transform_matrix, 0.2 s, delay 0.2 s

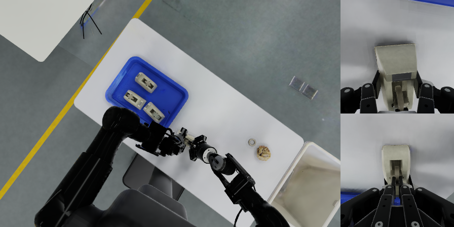R 267 -4 71, -5 43 -90, -99 -13 0, 8. L 261 37 34, 20 -25 -95, 98 14 17, 50. Camera 306 148 1003, 3 2 -100, 56 -83 0
right matrix: 0.116 -0.992 -0.052 0.267 -0.895 -0.127 0.427 -0.004 -0.430 -0.003 -0.903 0.071; gripper: 0.008
left matrix: -0.087 0.975 0.202 0.261 0.958 0.138 -0.250 0.037 -0.272 0.172 -0.947 0.034; gripper: 0.050

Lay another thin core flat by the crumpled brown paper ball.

right matrix: 0.116 -0.992 -0.049 0.272 -0.897 -0.126 0.423 -0.003 -0.426 -0.005 -0.905 0.083; gripper: 0.000
left matrix: -0.086 0.975 0.203 0.262 0.959 0.137 -0.250 0.036 -0.271 0.173 -0.947 0.034; gripper: 0.009
